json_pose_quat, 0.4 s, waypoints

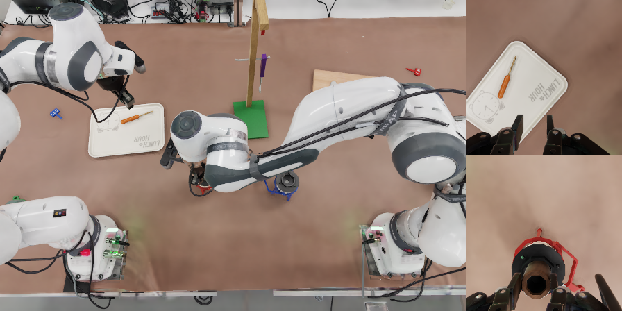R 189 130 158, 1 0 -100, 96 -29 1, 36. L 393 379 265, 0 0 -100, -70 -71 0, 28. Camera -92 24 1045, 36 1 -93, 0 -100 -1
{"right": {"position": [0.189, 0.130, 0.158], "rotation": [0.003, 0.804, 0.594, 0.003], "gripper": 0.036}, "left": {"position": [0.393, 0.379, 0.265], "rotation": [0.001, -0.926, 0.379, -0.001], "gripper": 0.028}}

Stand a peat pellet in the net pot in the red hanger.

{"right": {"position": [0.187, 0.133, 0.148], "rotation": [-0.004, 0.804, 0.595, 0.005], "gripper": 0.000}, "left": {"position": [0.393, 0.378, 0.266], "rotation": [0.000, -0.926, 0.378, -0.001]}}
